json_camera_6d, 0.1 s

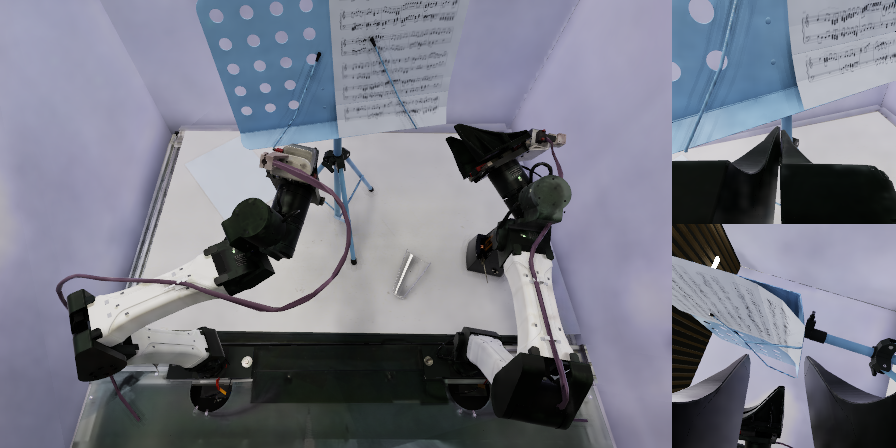R 230 -165 686, -48 -86 16, -6 21 98, 44. L -39 -125 655, 28 -92 26, 96 25 -12, 0. Camera 957, 0 -51 -86
{"right": {"position": [0.230, -0.165, 0.686], "rotation": [0.874, -0.461, 0.153, -0.060, 0.211, 0.976], "gripper": 0.044}, "left": {"position": [-0.039, -0.125, 0.655], "rotation": [-0.048, -0.288, -0.956, 0.960, 0.250, -0.124], "gripper": 0.000}}

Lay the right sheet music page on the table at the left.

{"right": {"position": [0.232, -0.166, 0.688], "rotation": [0.882, -0.448, 0.144, -0.053, 0.211, 0.976], "gripper": 0.043}, "left": {"position": [-0.037, -0.126, 0.656], "rotation": [-0.056, -0.290, -0.955, 0.960, 0.248, -0.131], "gripper": 0.000}}
